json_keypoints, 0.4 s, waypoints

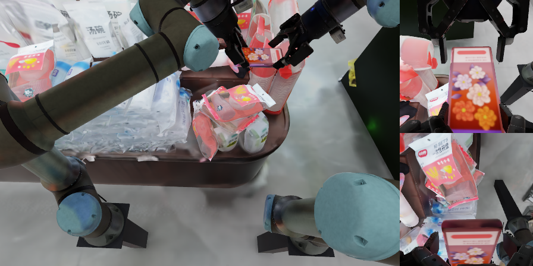R 411 -171 594, 0 57 -82, -100 0 0, 87. L 411 -91 590, 1 -58 -81, -100 0 0, 67. Camera -120 27 1046, 50 1 -86, 4 -100 1
{"right": {"points": [411.2, -239.7, 692.3, 464.4, -171.2, 593.6, 357.3, -171.4, 593.9]}, "left": {"points": [410.0, -20.8, 687.2, 367.0, -91.1, 589.7, 454.4, -90.7, 590.0]}}

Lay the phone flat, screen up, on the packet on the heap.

{"right": {"points": [411.4, -278.1, 747.2, 464.8, -209.4, 648.6, 357.3, -209.6, 648.8]}, "left": {"points": [409.9, -20.8, 687.4, 387.2, -91.1, 590.0, 433.9, -90.9, 590.1]}}
